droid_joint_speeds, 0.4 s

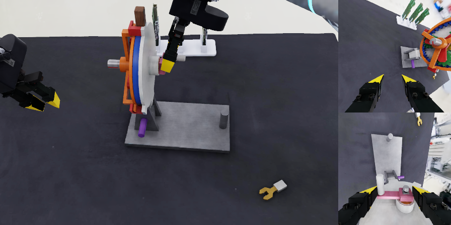R joints 37 -69 -14 49 0 3 134, 708 9 207, -24 34 -91, -94 14 30, 75. L joints 23 -18 -14 106 30 44 1, 622 272 171, 18 -43 -89, -19 -90 40, 38. Camera 128 17 686, 66 0 -75, -4 -100 -3

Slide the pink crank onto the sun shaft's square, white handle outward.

[0.00, 0.00, 0.00, 0.00, 0.00, 0.00, 0.00, 0.00, 0.00, 0.00, 0.00, 0.00, 0.00, 0.00, 0.00, 0.54]
